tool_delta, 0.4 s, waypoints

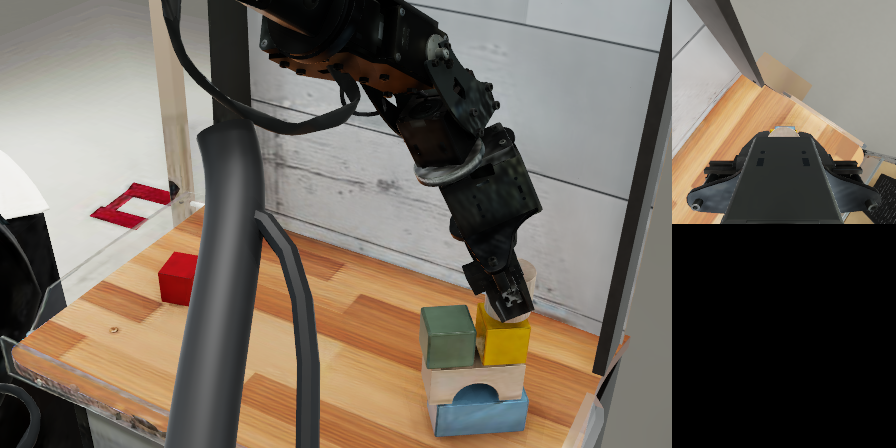R 103 322 431, 43 90 4, 9 0 -100, 28. Camera 436, 0 54 84, 100 0 0

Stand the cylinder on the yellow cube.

R497500506500500500489
